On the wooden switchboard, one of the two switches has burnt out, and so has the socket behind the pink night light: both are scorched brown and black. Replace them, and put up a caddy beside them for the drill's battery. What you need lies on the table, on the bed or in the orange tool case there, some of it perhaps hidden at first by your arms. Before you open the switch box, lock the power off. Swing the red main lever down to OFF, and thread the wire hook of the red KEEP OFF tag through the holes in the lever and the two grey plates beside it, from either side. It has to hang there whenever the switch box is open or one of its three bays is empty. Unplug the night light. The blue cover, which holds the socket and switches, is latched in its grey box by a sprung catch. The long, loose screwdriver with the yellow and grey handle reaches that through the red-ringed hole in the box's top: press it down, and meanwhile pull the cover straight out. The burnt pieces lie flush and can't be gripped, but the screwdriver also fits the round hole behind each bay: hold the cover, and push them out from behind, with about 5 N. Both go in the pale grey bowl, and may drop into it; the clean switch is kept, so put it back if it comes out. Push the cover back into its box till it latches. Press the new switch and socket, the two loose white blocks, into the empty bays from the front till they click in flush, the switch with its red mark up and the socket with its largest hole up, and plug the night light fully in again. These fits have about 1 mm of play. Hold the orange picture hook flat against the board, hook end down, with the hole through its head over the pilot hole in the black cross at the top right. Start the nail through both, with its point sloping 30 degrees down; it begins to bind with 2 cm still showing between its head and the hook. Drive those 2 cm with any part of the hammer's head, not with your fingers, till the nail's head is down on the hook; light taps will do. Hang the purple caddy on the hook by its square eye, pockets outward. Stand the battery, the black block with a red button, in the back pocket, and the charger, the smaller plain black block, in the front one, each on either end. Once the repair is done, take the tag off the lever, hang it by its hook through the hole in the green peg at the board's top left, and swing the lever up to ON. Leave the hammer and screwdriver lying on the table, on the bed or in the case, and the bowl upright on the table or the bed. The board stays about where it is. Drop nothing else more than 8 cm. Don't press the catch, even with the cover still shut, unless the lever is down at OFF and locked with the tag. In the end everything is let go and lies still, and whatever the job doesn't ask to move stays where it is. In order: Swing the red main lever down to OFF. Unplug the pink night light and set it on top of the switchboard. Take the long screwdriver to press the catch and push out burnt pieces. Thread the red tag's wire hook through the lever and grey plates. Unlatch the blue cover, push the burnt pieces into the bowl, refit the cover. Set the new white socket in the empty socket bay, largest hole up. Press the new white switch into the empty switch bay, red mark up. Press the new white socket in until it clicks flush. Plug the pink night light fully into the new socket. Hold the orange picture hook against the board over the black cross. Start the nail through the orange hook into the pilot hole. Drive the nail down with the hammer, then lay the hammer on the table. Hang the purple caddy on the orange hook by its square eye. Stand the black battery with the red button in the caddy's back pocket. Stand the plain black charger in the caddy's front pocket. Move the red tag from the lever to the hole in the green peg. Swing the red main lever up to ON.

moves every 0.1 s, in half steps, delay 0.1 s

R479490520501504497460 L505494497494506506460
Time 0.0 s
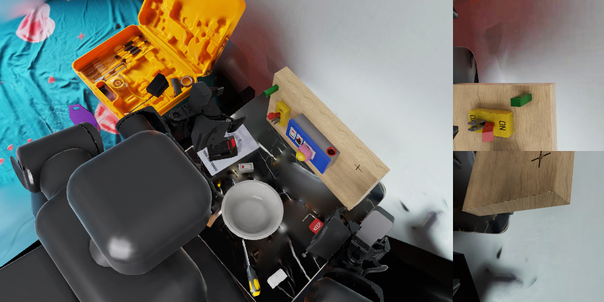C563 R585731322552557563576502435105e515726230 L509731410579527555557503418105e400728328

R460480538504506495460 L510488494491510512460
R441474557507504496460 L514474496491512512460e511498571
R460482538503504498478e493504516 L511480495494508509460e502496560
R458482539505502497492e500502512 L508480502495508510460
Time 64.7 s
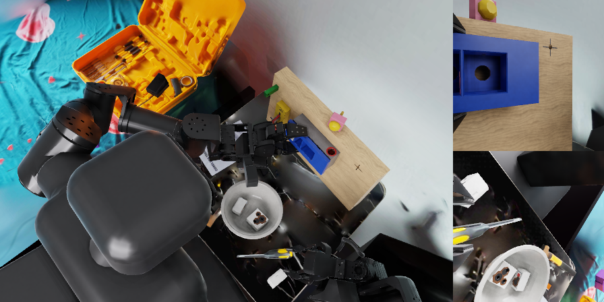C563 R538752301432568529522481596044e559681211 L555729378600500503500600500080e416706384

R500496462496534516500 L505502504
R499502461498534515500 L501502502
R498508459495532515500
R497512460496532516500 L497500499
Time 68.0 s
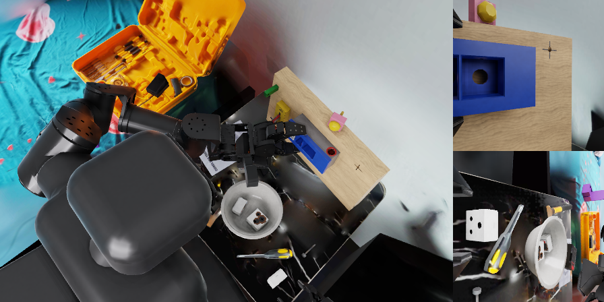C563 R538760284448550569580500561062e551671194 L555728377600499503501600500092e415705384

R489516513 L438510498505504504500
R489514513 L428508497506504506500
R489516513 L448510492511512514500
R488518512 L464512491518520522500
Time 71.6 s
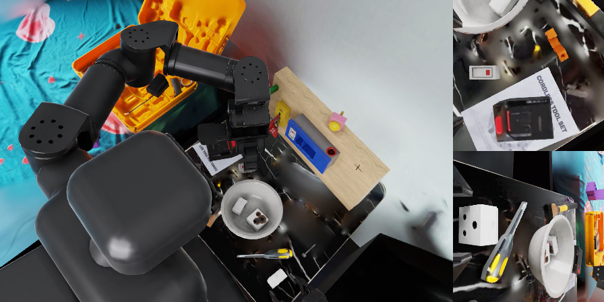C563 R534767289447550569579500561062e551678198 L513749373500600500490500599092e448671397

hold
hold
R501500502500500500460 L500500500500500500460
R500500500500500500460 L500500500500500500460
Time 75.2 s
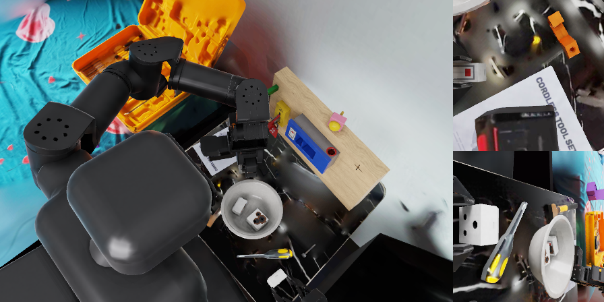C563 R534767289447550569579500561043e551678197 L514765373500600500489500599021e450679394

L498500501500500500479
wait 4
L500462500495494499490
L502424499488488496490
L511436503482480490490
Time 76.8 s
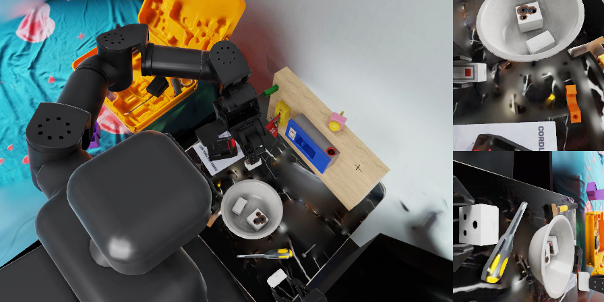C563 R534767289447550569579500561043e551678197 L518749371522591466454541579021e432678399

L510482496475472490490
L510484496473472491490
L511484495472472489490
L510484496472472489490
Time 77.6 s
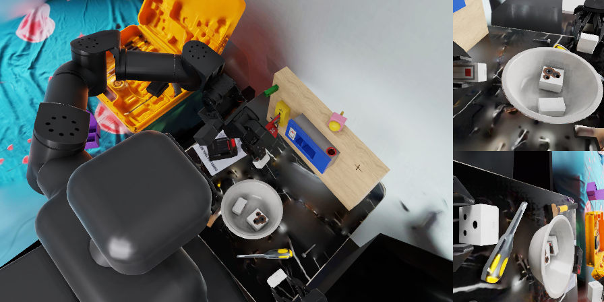C563 R534767289447550569579500561043e551678197 L523742370553568450439572534021e416682398

L509486495472474489490
L507488496472474489490
L507490496473472491490
L509488495473472491490
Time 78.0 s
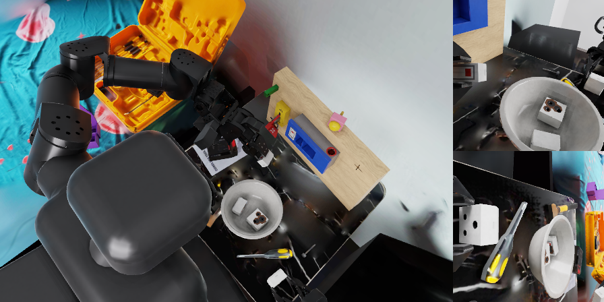C563 R534767289447550569579500561043e551678197 L525739370568553450442581507021e409684397

L509488495473474491490
L507490496473474491490
L507490496473474491490
L507490496473474491490
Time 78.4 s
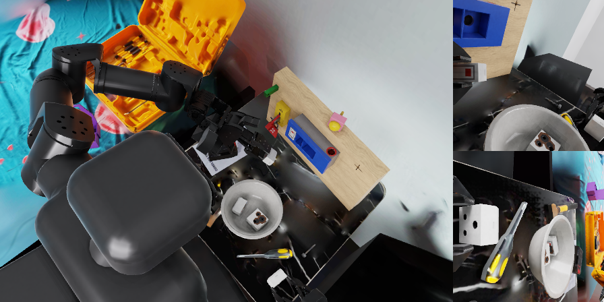C563 R534767289447550569579500561043e551678197 L527736370581539456449584479021e403686395

L508490498473474491490
L507492496473474491490
L509492495473472491490
L509494495473472491490
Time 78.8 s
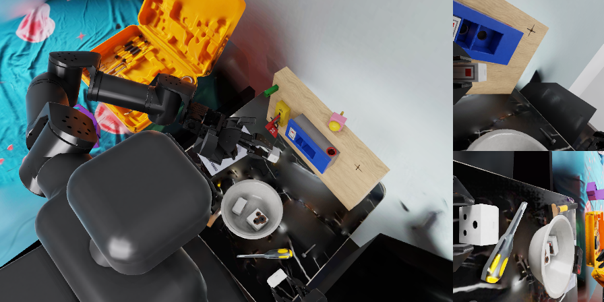C563 R534767289447550569579500561043e551678197 L529734370591524467462580454021e399688392

L507492493473474491490
L507494493472474489490
L510492494472474489490e494532478
L510496494473474491490
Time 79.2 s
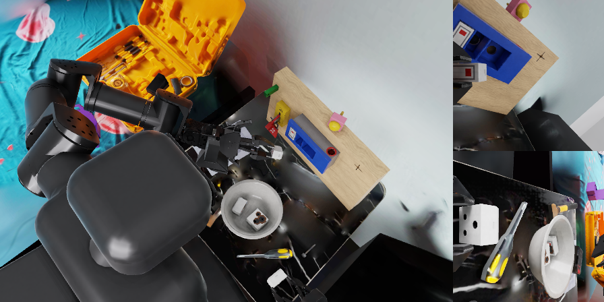C563 R534767289447550569579500561043e551678197 L531733370598512483480572433021e398692390

L510492496474474488490
L509494495472474489490
L509496495473474491490
L510494494473474491490
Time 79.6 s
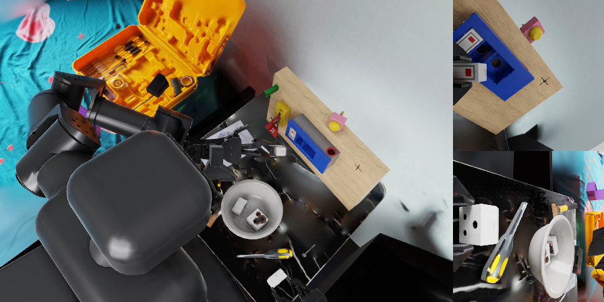C563 R534767289447550569579500561043e551678197 L533731370600503502500558418021e398699385

L510494496472474489490
L509494495472474489490
L509498495473472491490
L509496495472472489490
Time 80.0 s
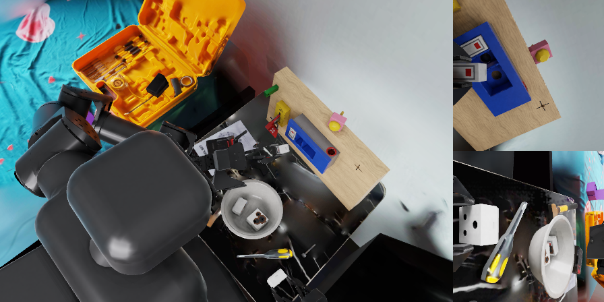C563 R534767289447550569579500561043e551678197 L535730370598498522521540411021e400706380

L510496496472474489490
L511496498473474491490
L509496499473472491490
L508496498472472489490e522544444
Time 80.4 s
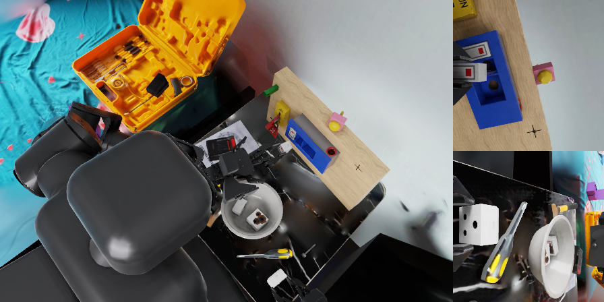C563 R534767289447550569579500561043e551678197 L537729370591497542541520411021e404714372

L508498498472474489490e523542441
L513502506482482494490
L516502511492492498490
L515500512496494498490
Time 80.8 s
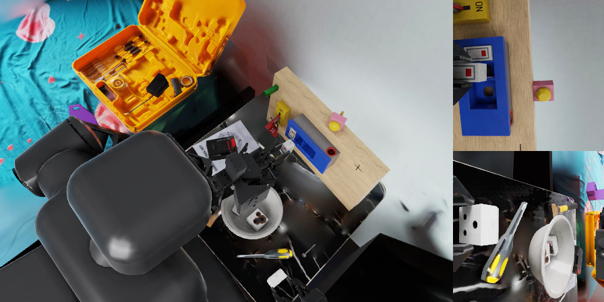C563 R534767289447550569579500561043e551678197 L539729370584499555555504416021e409721364

L513498511496496498490
L512498509496496498490
L513496511
L514496508496496498490
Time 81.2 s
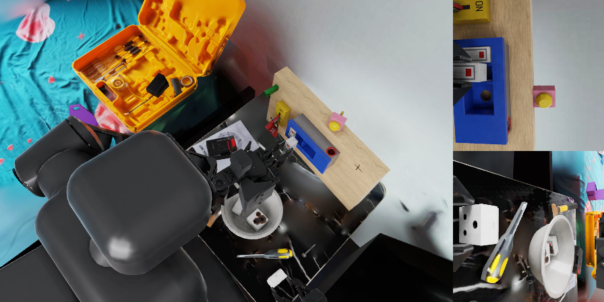C563 R534767289447550569579500561043e551678197 L541729372582500557557502418021e411722362

L509498506
L504498502
hold
hold
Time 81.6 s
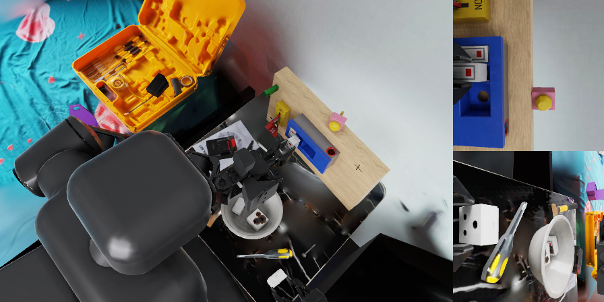C563 R534767289447550569579500561043e551678197 L542729373581500558558500419021e413723362

hold
L505500501
L510500501
L513500506
L514500508
L513500511
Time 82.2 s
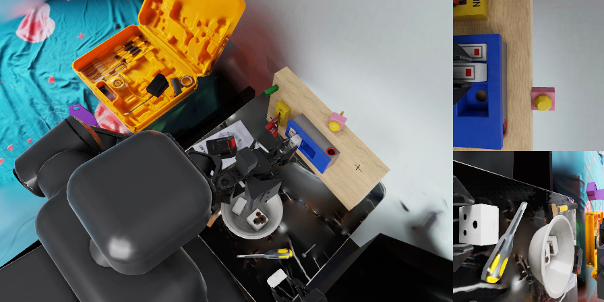C563 R534767289447550569579500561043e551678197 L544729374581500559559500419021e415723362

L515500509
L515498509
L515498509
L511498507
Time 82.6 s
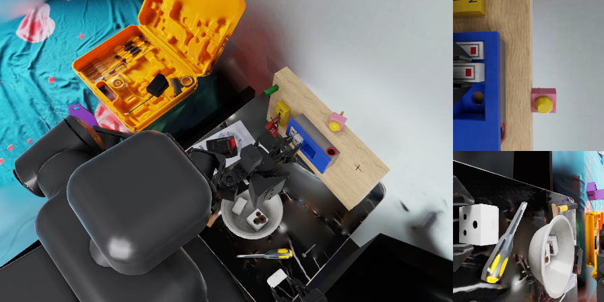C563 R534767289447550569579500561043e551678197 L547729376581500559559500419021e417723362

L509498506
L511498507
L511498507
L507498503
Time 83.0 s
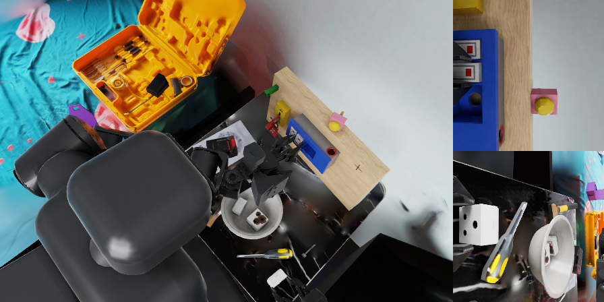C563 R534767289447550569579500561043e551678197 L548729377581500559559500419021e418723362

L505496504
L505496504
L505496504
L505496504
L505496504
L505496504
L505498504
L505496504
L505496504
L505496504
L505496504
L505498504
L505496504500500500540
L505496504500500500540
L503496505500500500536
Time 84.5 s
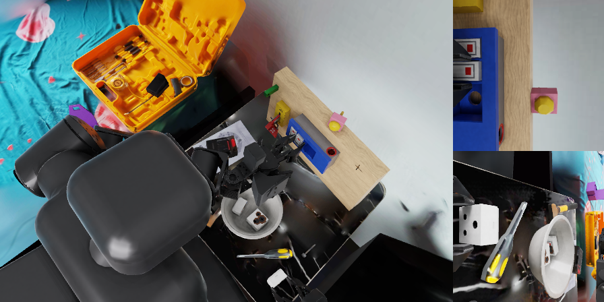C563 R534767289447550569579500561043e551678197 L549729377581500558558500419035e419723362

L500498504500500500517
L500502500500500500505
hold
hold
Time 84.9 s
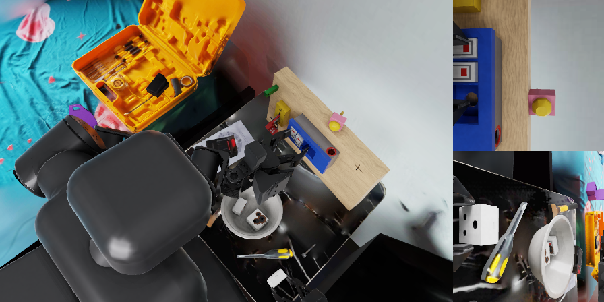C563 R534767289447550569579500561043e551678197 L549729377581500559559499419061e418723362

hold
L482502485
L463502474
L461502486
L466500506
L476498533
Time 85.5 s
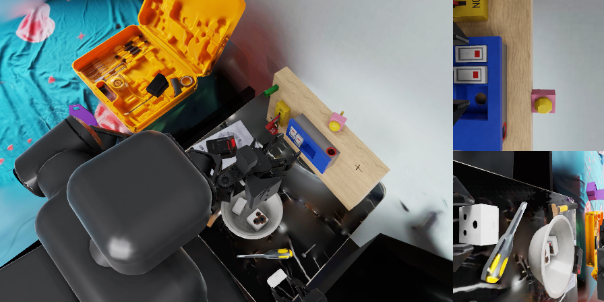C563 R534767289447550569579500561043e551678197 L543729375581500559559500419061e414722362

L484498547
L490496534
L507498519
L521502515
